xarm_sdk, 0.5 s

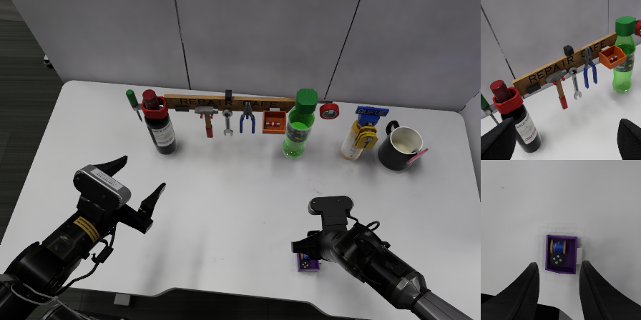R 227 -146 156, 30 10 -95, 18 -98 -4, 29. L 256 201 326, 87 -34 -36, -43 -88 -20, 77. Camera -4 -7 938, 46 5 -89, 12 -99 0
right.set_servo_cartesian([227.3, -146.0, 156.1, -177.5, -18.5, 9.5])
right.set_gripper_position(246)
left.set_servo_cartesian([256.1, 201.3, 325.8, -151.5, -65.8, -52.4])
left.set_gripper_position(662)

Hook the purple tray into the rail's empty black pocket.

right.set_servo_cartesian([231.3, -184.5, 249.2, -176.1, -41.8, 12.0])
right.set_gripper_position(237)
left.set_servo_cartesian([283.0, 110.6, 239.3, -140.3, -57.4, -82.6])
left.set_gripper_position(671)
